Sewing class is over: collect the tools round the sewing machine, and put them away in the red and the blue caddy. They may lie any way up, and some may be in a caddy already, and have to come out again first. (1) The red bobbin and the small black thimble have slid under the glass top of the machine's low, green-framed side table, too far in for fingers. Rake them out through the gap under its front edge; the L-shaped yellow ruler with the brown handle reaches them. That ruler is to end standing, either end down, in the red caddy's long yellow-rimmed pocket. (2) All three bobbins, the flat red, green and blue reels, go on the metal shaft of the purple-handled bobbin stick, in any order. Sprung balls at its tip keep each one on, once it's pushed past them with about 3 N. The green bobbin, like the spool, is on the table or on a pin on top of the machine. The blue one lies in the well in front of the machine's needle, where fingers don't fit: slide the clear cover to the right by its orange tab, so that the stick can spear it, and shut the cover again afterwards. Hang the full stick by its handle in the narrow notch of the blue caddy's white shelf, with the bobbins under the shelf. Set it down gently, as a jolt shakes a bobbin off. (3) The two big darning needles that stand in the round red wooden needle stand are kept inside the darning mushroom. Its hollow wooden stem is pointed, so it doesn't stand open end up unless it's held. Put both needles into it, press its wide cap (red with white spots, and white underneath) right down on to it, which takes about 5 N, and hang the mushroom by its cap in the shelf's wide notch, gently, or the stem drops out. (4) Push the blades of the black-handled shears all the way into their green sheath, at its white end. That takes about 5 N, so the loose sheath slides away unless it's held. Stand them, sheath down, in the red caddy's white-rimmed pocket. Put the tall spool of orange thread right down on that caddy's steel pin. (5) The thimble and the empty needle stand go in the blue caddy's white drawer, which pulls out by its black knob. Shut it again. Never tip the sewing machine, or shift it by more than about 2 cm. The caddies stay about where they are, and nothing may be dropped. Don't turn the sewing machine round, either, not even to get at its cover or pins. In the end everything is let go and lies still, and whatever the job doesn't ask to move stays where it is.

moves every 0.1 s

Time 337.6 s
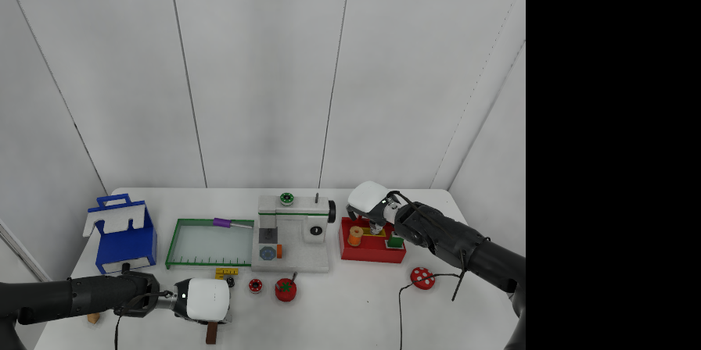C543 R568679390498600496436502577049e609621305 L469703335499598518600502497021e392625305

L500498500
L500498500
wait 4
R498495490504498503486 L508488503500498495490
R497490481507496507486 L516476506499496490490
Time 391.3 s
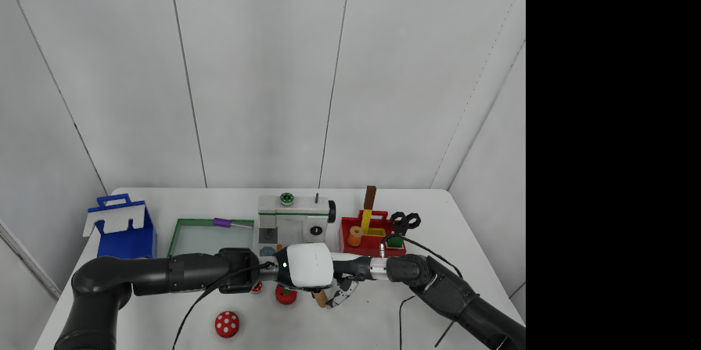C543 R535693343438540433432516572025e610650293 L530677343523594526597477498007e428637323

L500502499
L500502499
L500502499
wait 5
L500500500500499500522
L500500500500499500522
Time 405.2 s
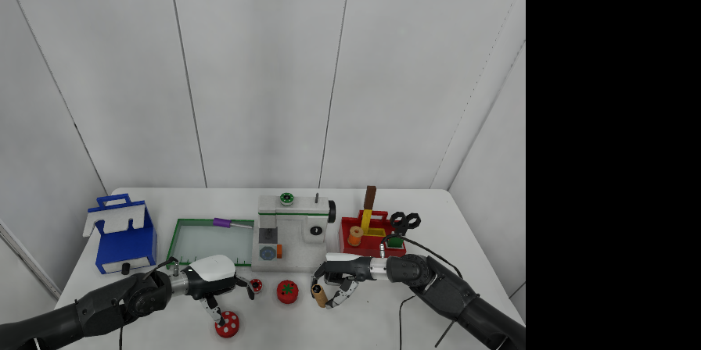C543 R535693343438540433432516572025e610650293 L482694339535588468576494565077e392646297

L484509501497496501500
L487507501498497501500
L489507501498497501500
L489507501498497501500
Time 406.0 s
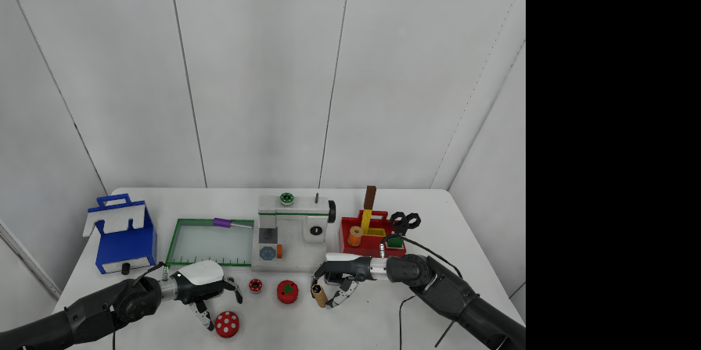C543 R535693343438540433432516572025e610650293 L476699339536587466572498569078e389646294

L492505501
L494503502
L496502501
L497500500
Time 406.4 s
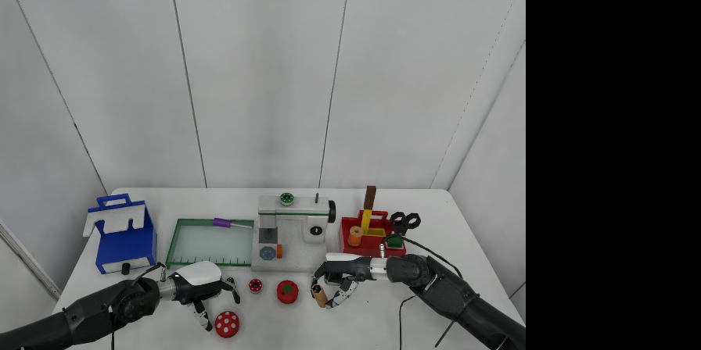C543 R535693343438540433432516572025e610650293 L474700339535587465571499571078e389646293

L498500500
L498500500
hold
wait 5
L503507498
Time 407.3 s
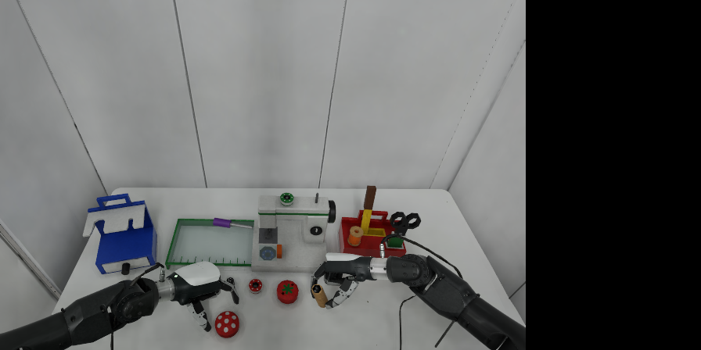C543 R535693343438540433432516572025e610650293 L474700339535587465571499571078e389647293

L506514495
L509519493
L510520491
L507513493
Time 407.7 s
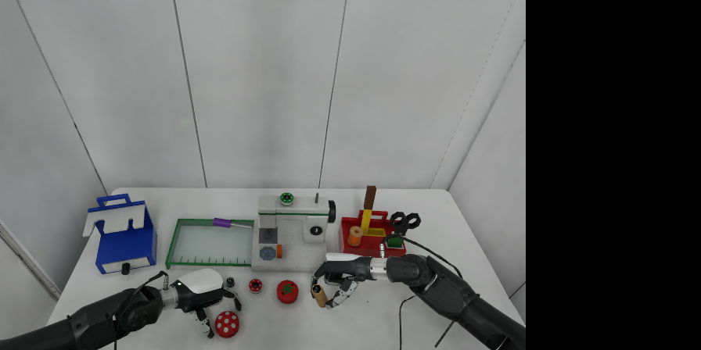C543 R535693343438540433432516572025e610650293 L475706337535587465571500571078e390650292

L504506497500499499460
L502502500500499499460
L502501500500500500460
L502500500500500500460
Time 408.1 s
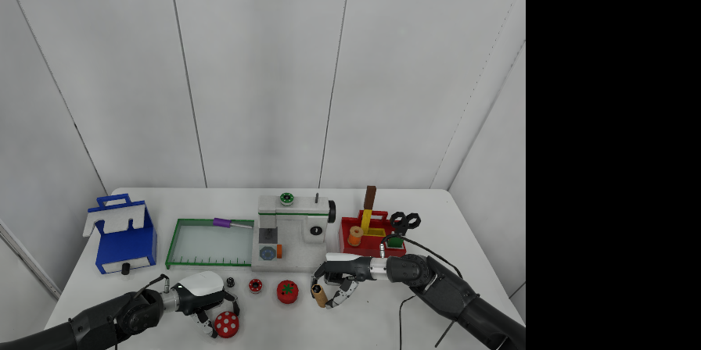C543 R535693343438540433432516572025e610650293 L476706336536587465570499571059e390651292

L502500500500500500460
L501500501500500500460
L500493501
L499485500
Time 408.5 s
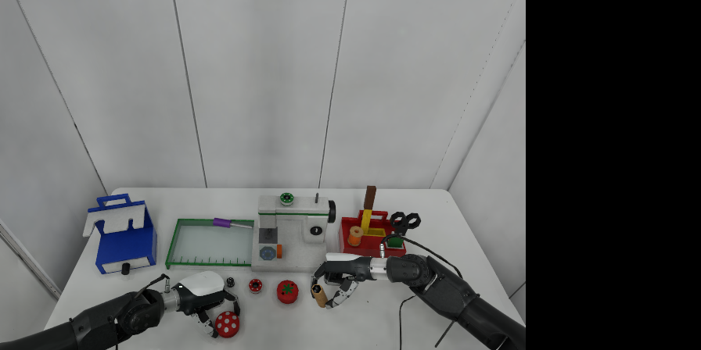C543 R535693343438540433432516572025e610650293 L476706336536586465570500571059e390650292

L499482500
L499480501
L498486503
L498493503
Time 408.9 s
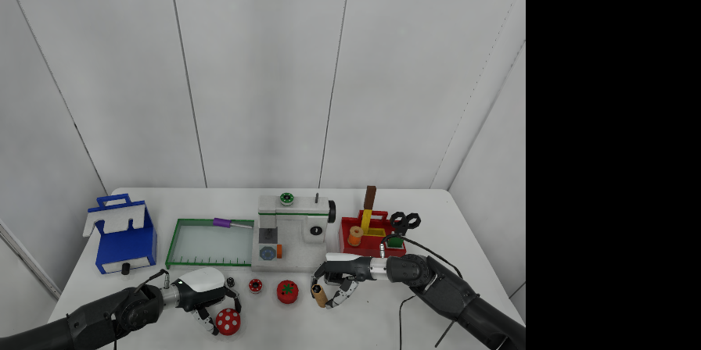C543 R535693343438540433432516572025e610650293 L477701336536586465570499571059e389648293

L498497502
L498498501
L498498501
L498498501
L499499501
hold
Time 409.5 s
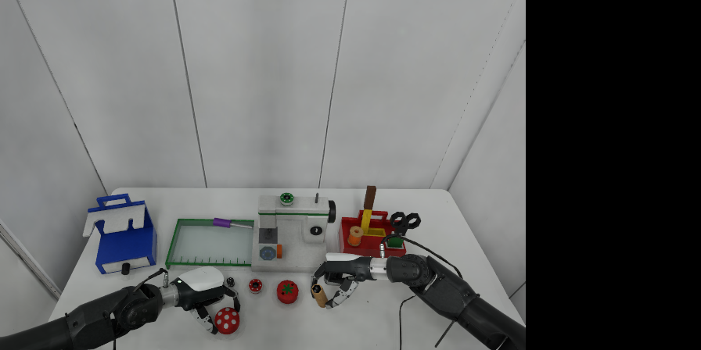C543 R535693343438540433432516572025e610650293 L476701336536587465570500571059e389648293

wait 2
L513492502501502498490
L526485503501504496490
L524486503502504496490
L537480503502506493490
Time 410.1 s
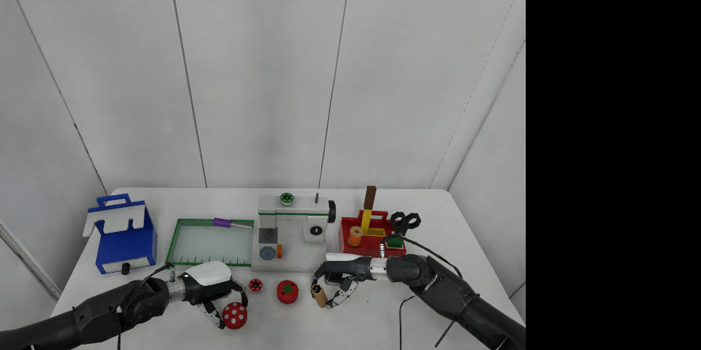C543 R535693343438540433432516572025e610650293 L482696338538586465572496569059e393648296

L547473504502508491490
L557467506503509490490
L560465507503509490490
L560465507503509490490
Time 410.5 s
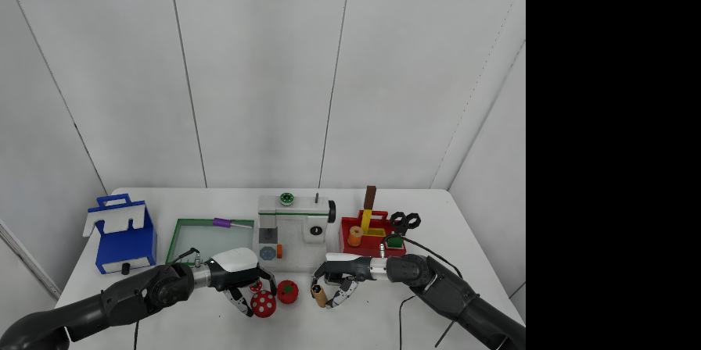C543 R535693343438540433432516572025e610650293 L501685340544582463578486562059e403650305

L560466506503509490490
L559466506503509490490e546507524
L558467505503509490490e548506522
L542480502502506492490
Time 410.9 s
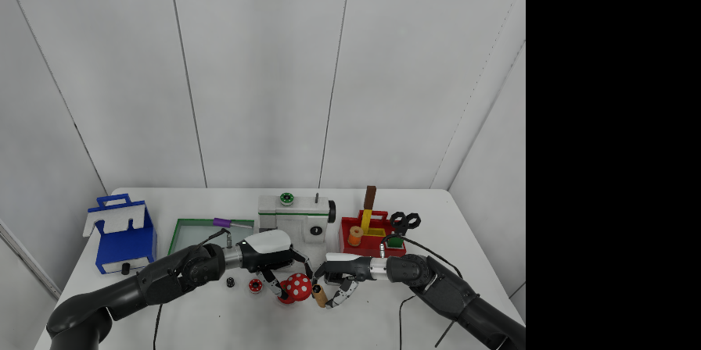C543 R535693343438540433432516572025e610650293 L520673344550577461581474553059e417651313

L526493499501504496490
L514501499
L510504501
L509504501501501499490
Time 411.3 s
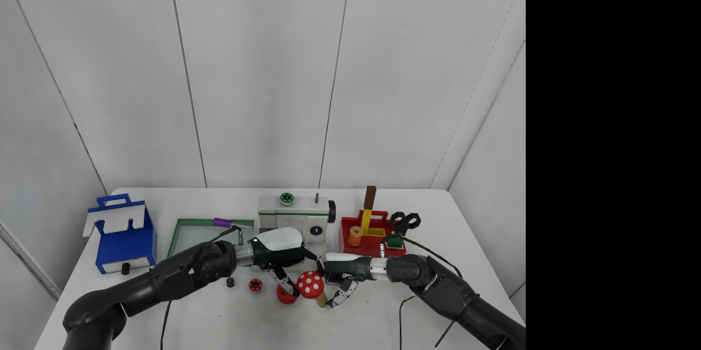C543 R535693343438540433432516572025e610650293 L525673344551576460581472551059e422652315

L510503499
L507501499
L504501499
L503501499
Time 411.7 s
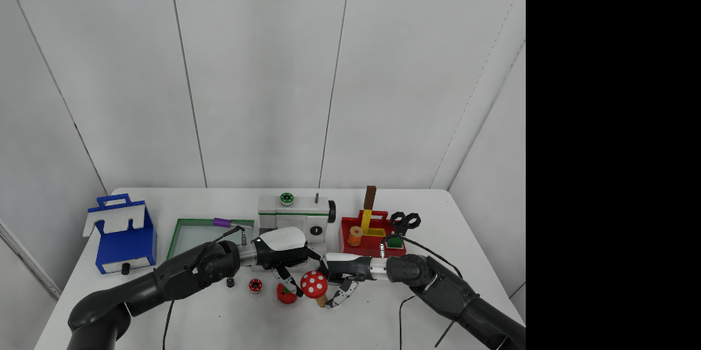C543 R535693343438540433432516572025e610650293 L527673344552576460581471550059e424652316

L502501499
L502501499
L502502499
L502501499
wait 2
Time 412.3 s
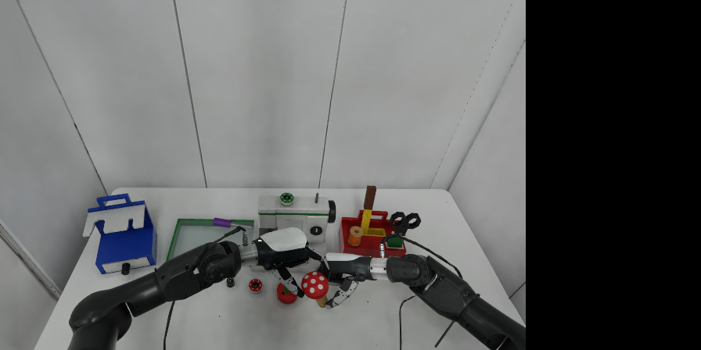C543 R535693343438540433432516572025e610650293 L528673344552576460581471550059e424653316

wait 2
L501506500
L502511499
L504513499
L504514499
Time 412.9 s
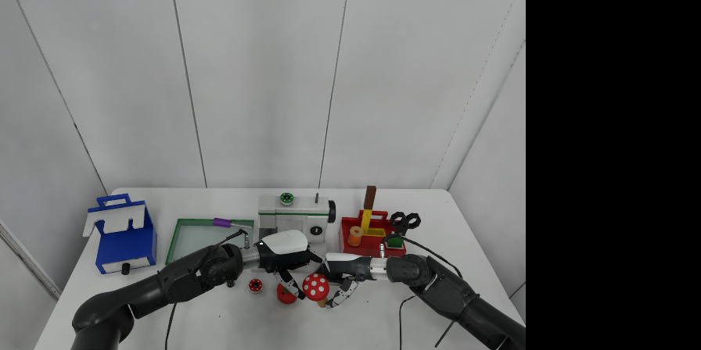C543 R535693343438540433432516572025e610650293 L529676344551576461582470550059e425654315

L503508499
L502507499
L502508500
L503509499
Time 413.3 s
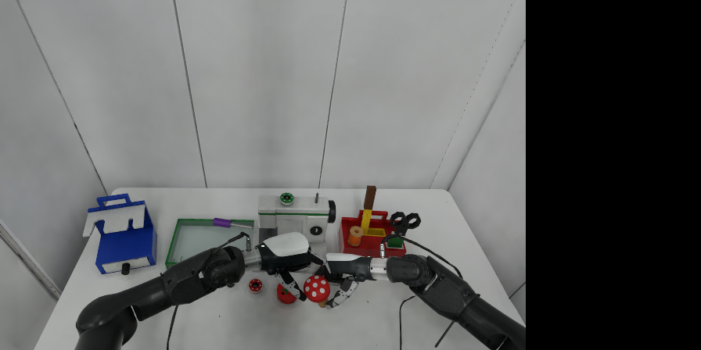C543 R535693343438540433433516572025e610650293 L529678345552576461581470550059e426655315

L503509498
L503510498
L502511499
R498498500 L501510499
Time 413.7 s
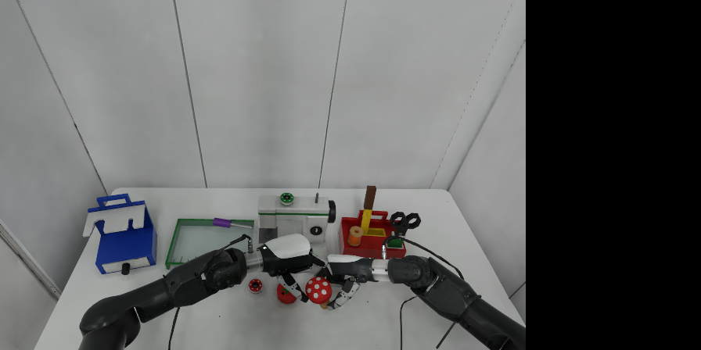C543 R536694343438540433433517573025e611650293 L531680345552576461581469549059e428656315

R498498500 L500508498
R498498499 L500507498
R498498500 L500506498
L500504499
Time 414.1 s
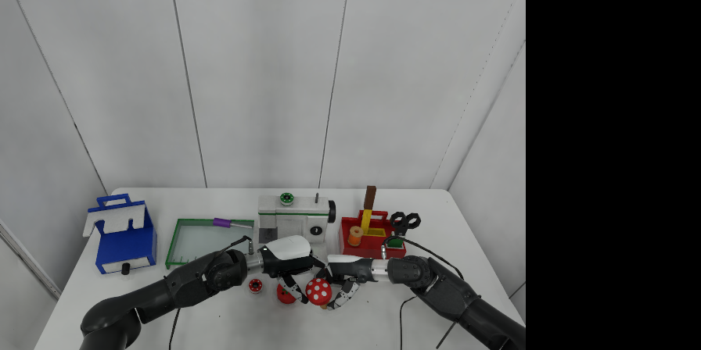C543 R536694343438540433433517572025e611650293 L531681344552576461581470550059e428657314

L499503499
L499503499
L500503499
L500502499
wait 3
L500503500
L501505500
L501504500
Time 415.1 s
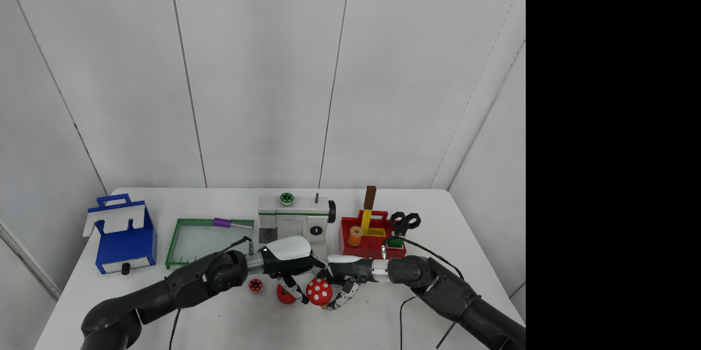C543 R537695343438540433433518572025e611650293 L531681344553576461581469550059e428657314

L500503500
R498499499 L500503500
L500503500
L500503500
L499503500
L500503500
L499503500
L499503500
L500503500
L500503500
L499503500
L499503500
L500505500
L501506500
L500506500
L500505500
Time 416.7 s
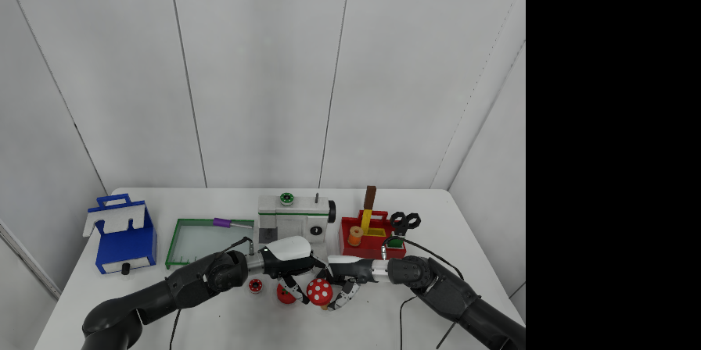C543 R537695342438540433433518572025e611651293 L531681344553575461581469549059e428657314

L500505500
L500505500
L500505500
L500505500
L500505500
L500505500
L500505500
L500505500
L500505500
L500505500
L500505500
L498502500
L496498501
L496499501
L497500502
L498500502
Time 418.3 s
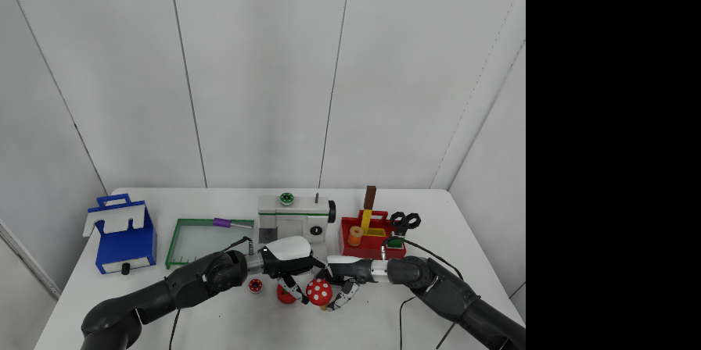C543 R536694342438540432433518572025e610651293 L531681344553575461581469549059e428657314

L498500502
L498500502
L498501502
L498501501
L498500501
L498500502
L498501502
L498501502
L498501501
L498501502
L500501500
L502501499
R501500500500500500530 L502501499
R501500500500500500530 L502501499
R501500500500500500517
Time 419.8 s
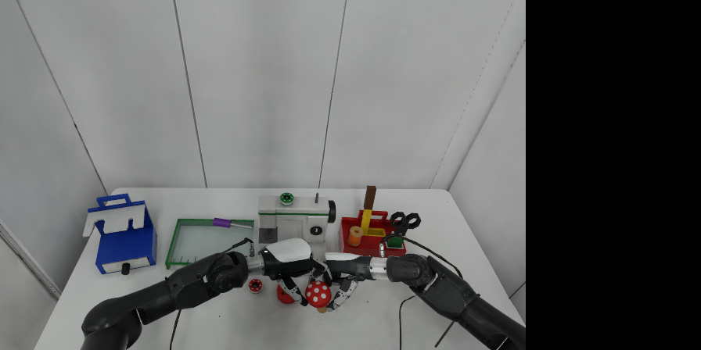C543 R534691342438539432431514571040e610650293 L531684344550577460582472550059e428657314

R507510500498502497506 L502493500
R507511499498502497500 L502491501
R506508499499501498500 L503490501
R504506499 L502492501
